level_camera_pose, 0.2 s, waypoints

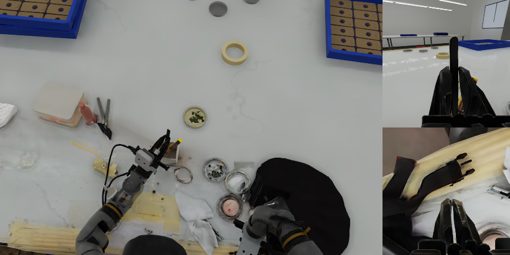R 180 987 78, -11 96 -26, -90 2 43, 3. L -59 905 373, 55 -17 82, 83 0 -56, 10. Camera 1030, 2 91 42, 100 -2 0
R545747269489596474410502543003 L485726343555483582583500444010

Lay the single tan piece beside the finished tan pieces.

R545747270490596474410502543000 L485729342556484581582500443004
